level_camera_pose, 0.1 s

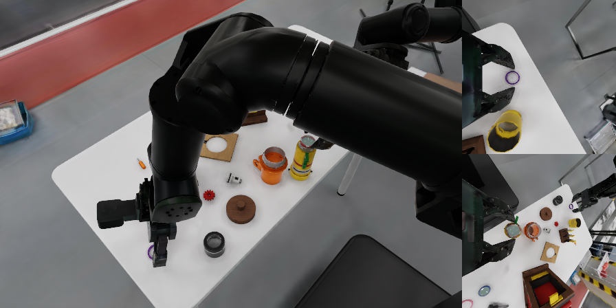R 205 641 573, -50 86 -6, -14 -1 99, 51. L -190 778 329, -25 97 -7, -26 0 97, 55. Camera 789, 0 77 63, 100 0 0
R551660393450586494486499599051 L453695332475597493474500597055

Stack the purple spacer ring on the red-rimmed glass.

L452695332475597493474500597013
